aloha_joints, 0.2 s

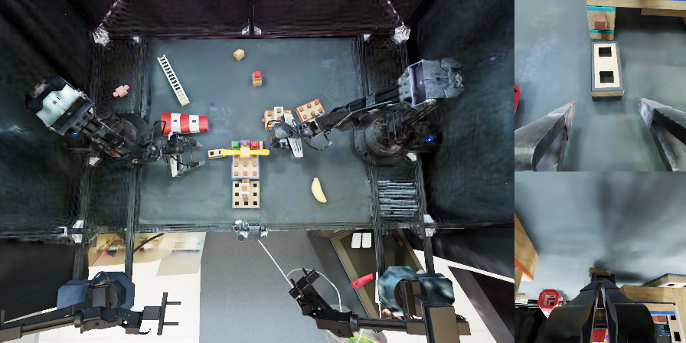R joints 0 3 51 -39 -12 31, -31 -65 44, -13 70 -70, -98 -19 -1, 3. L joints -40 5 77 -53 -55 8, -55 186 30, 12 -85 -51, -99 -13 0, 54. Camera -310 -5 1035, 19 -1 -98, -1 -100 1
[-0.702, 0.086, 1.336, -0.927, -0.954, 0.145, 0.83, -0.009, 0.049, 0.884, -0.689, -0.217, 0.536, 0.04]

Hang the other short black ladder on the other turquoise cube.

[-0.635, 0.163, 1.308, -0.847, -0.989, 0.109, 0.83, -0.009, 0.049, 0.884, -0.689, -0.217, 0.536, 0.03]
